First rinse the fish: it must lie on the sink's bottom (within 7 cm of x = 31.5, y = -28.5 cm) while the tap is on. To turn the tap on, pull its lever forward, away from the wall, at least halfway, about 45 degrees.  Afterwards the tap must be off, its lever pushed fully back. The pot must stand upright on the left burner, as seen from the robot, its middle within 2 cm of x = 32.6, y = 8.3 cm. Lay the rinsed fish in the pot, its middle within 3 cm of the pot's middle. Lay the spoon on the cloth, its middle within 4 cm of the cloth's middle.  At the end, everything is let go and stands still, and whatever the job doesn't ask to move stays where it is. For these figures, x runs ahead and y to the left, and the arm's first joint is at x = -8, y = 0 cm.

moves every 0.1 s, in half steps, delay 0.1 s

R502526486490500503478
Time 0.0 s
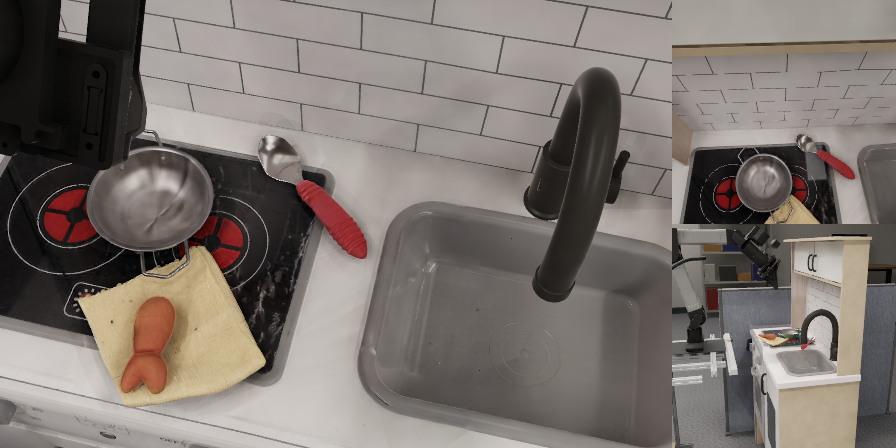C558 R467583322518566573596504473073

R502554472479498506478
R503590452464498509489
R502626432448496513509
R499650418438496515500
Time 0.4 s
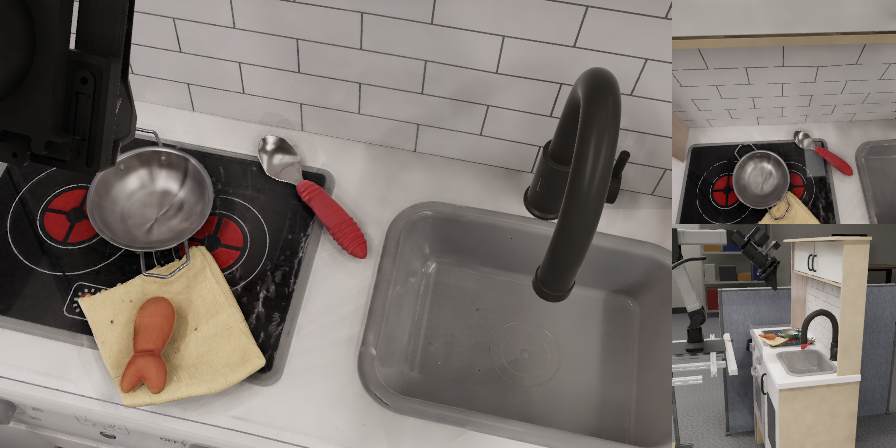C558 R468586320518569570596503472053

R495654415436494519500
R494638418441494516500
R494620425447494515500
R494598434455494514500
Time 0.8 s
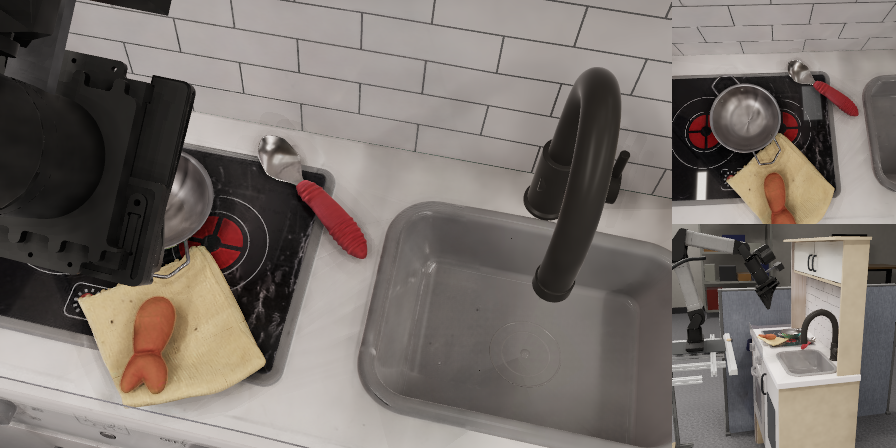C558 R469607310511587547596502472052

R493586441462494513500
R493568450469496509500
R493558454473496509500
R493542463479496508500
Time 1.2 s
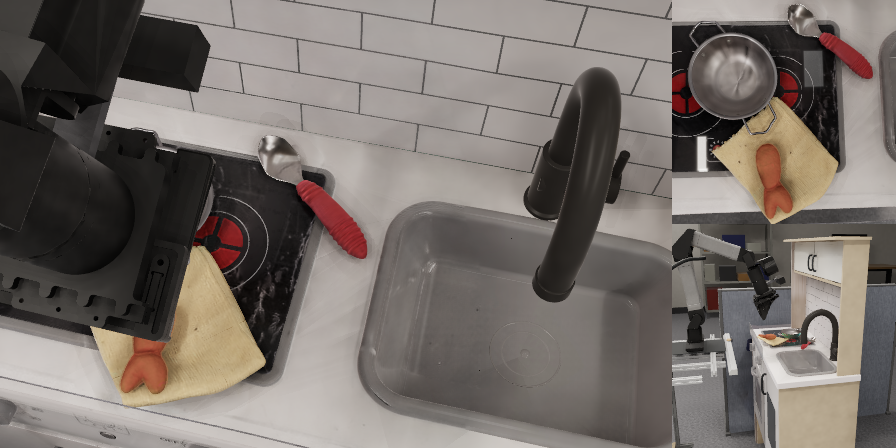C558 R469615305508592538596502473052

R493534468483498506500
R492528471485498505500
R490528471485498505500
R490528471485498505500
R492526471485498505500
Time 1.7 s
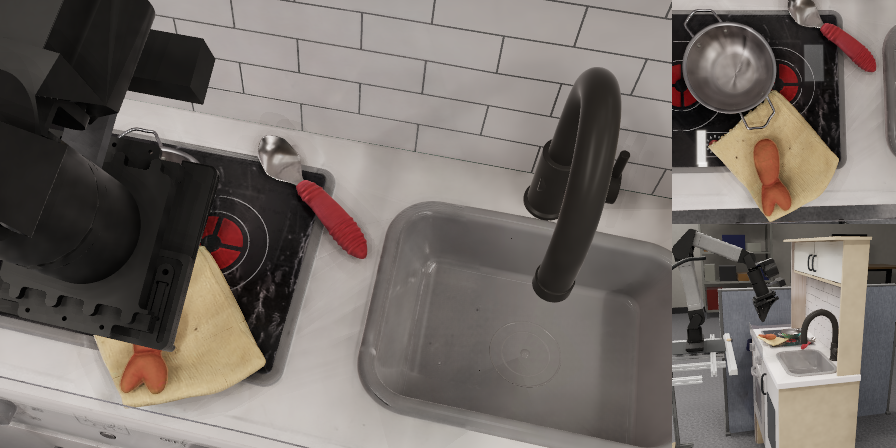C558 R469616304507593536597502474052

R492524475487498505500
R495514482491500504500
R498506492
hold
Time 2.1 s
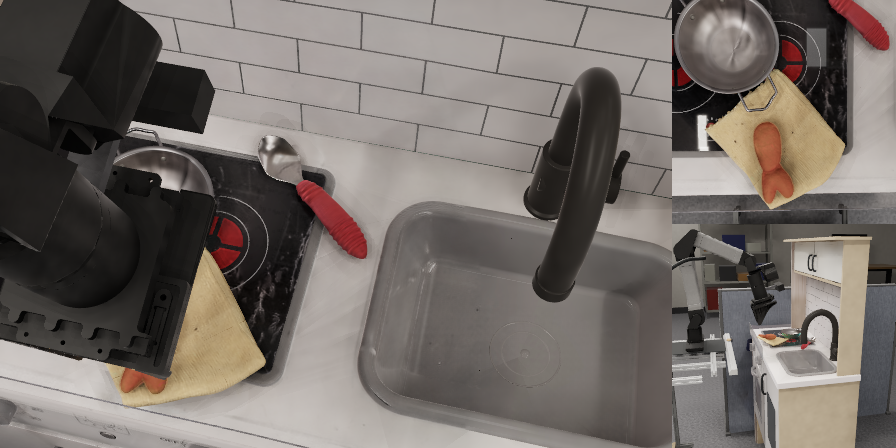C558 R468620300505595529597503474052

hold
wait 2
R500510527497488499500
R500522554494476501500
R501534573494468501500
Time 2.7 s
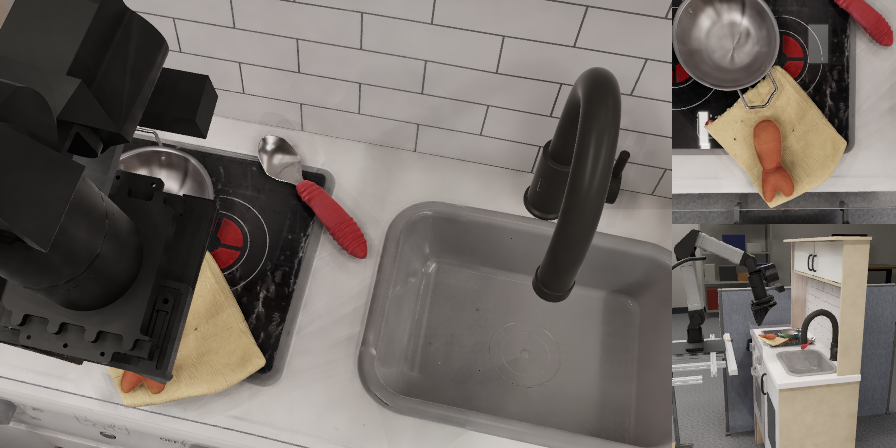C558 R468623301503597525597503477052

R500530585499466498500
R501518578507470496500
R504516561511480495500
R505516546513488495500
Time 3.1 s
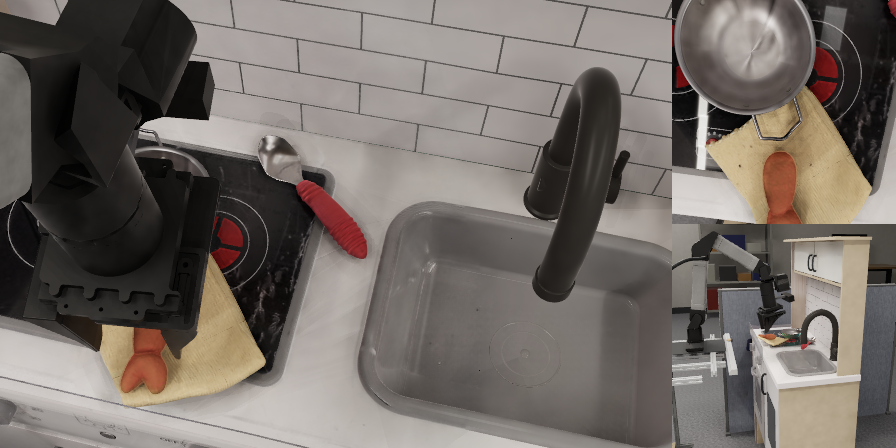C558 R468629307498598519599504489052

R505518536513492495500
R502522530512494496500
R499520521507496496500
R498518519505496497500
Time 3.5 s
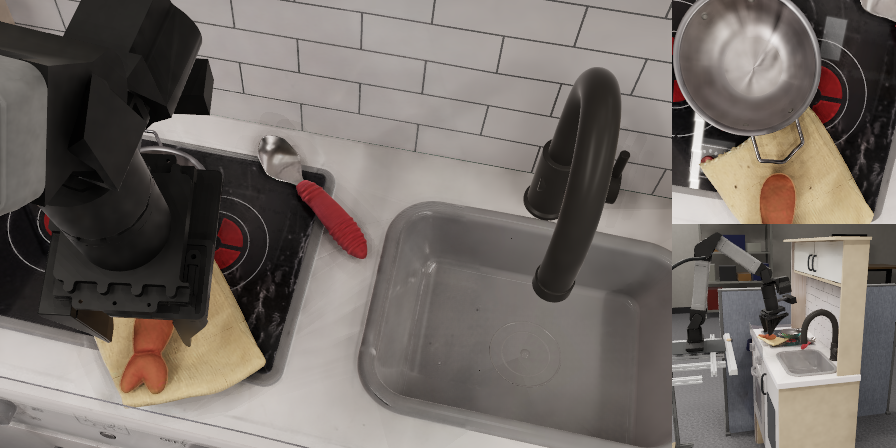C558 R469633310498598521600504492052

R499516521507496496500
R498518519507496496500
R498520519505496497500
R497518517505498497500
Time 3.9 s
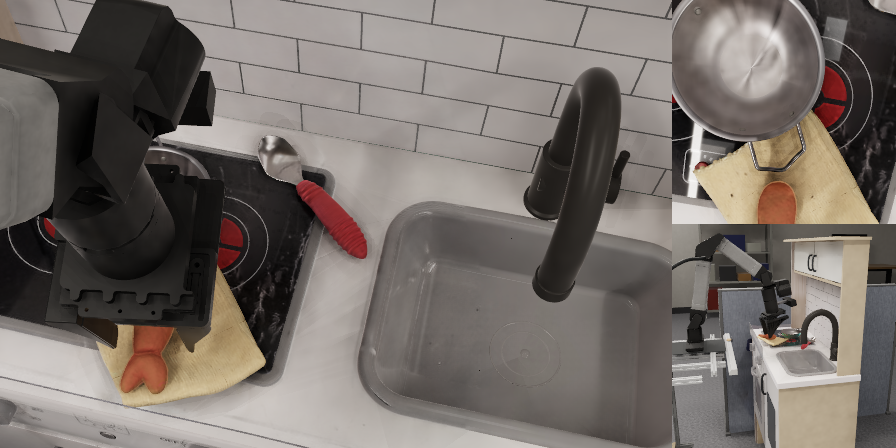C558 R469635310498598522600504493052

R498510519505498497500
R497504517507498496500
R498500519507498496500
R497500517505498497500
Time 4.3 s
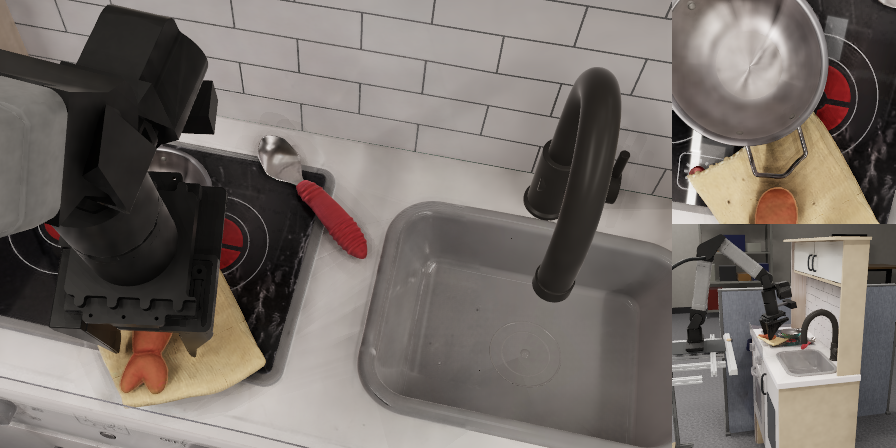C558 R469637311498598522600504493052

R497498517505498497500
R497498517505498497500
R498498514
R501500511
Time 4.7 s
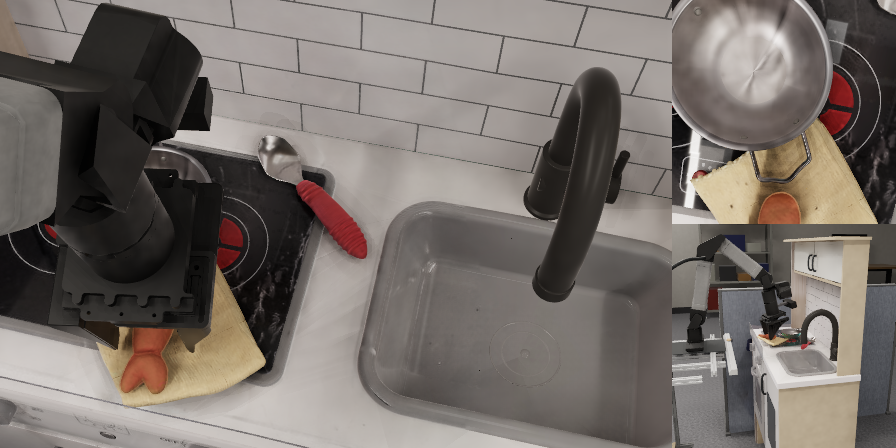C558 R468637312498597523600503494052

R503500505
hold
hold
hold
